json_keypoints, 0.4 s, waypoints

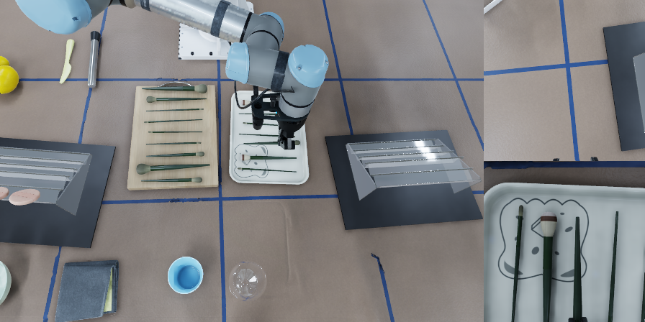R 453 166 46, 2 1 -100, -100 2 -2, 8. L 488 806 217, 1 0 -100, -9 -100 0, 32. Camera 847 -13 808, -40 8 -91, 6 100 6
{"right": {"points": [451.1, 164.5, 165.9, 467.1, 165.5, 46.1, 439.0, 165.9, 45.7]}, "left": {"points": [486.6, 805.4, 336.5, 485.7, 779.6, 216.5, 490.5, 831.5, 216.6]}}

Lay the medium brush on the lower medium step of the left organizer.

{"right": {"points": [422.9, 195.1, 200.5, 452.2, 228.7, 88.6, 434.4, 220.9, 83.4]}, "left": {"points": [486.5, 805.3, 336.6, 485.9, 779.8, 216.5, 490.7, 831.0, 216.6]}}
